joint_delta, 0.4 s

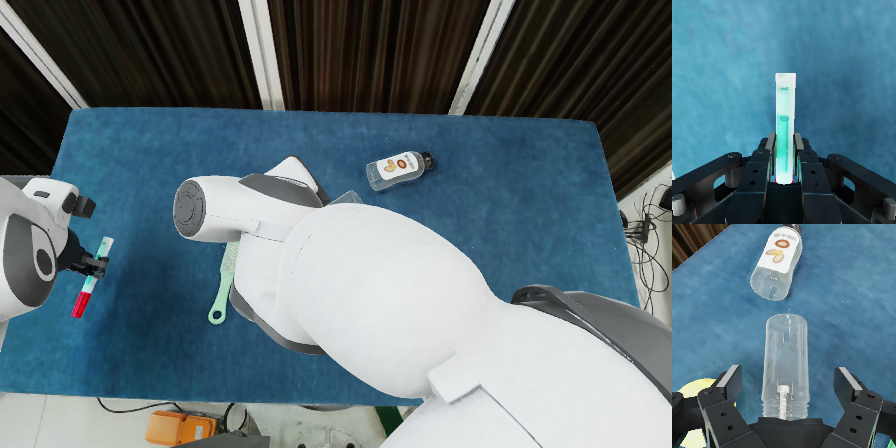R joints 41 26 -2 -118 -49 131 83, 505 38 90, 37 -45 -82, -78 -63 0, 78. L joints 32 -1 -6 -156 -1 154 -11, 362 427 93, 0 -1 -100, -13 -99 1, 14. Camera 181 -6 873, 36 2 -93, 8 -100 1

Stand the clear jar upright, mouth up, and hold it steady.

R488532488507480533510499 L500500500500500500500486
